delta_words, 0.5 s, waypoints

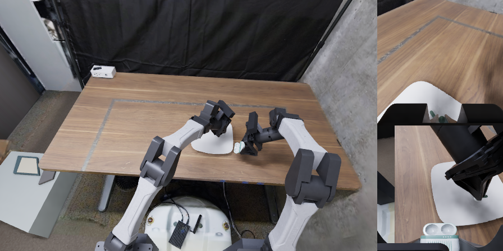R 268 725 455, -71 68 18, 28 3 96, 58. L 198 760 570, 74 54 39, 48 -3 -88, 9. Camera 826, 3 78 62, 100 -3 0

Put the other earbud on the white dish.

R right 0 close 10 L right 1 down 20 away 3 tipaway 1 ccw 2 tipleft 1 close 4
